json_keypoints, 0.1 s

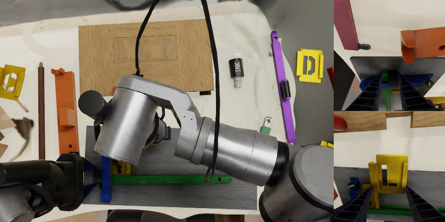R 313 44 33, -1 1 -100, 2 -100 -1, 67. L 215 160 6, 0 -30 -95, 100 1 0, 33. Camera 304 1 749, 10 -3 -100, 0 -100 3
{"right": {"points": [314.2, 42.2, 152.8, 312.2, 87.1, 33.3, 314.0, 0.2, 32.2]}, "left": {"points": [214.7, 196.5, 120.3, 241.7, 160.5, 5.9, 188.4, 159.9, 6.0]}}

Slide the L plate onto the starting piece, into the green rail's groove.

{"right": {"points": [315.0, 45.0, 146.6, 313.5, 69.4, 26.9, 314.7, 23.5, 26.3]}, "left": {"points": [214.9, 196.6, 120.3, 225.1, 160.4, 5.9, 205.1, 160.1, 5.9]}}
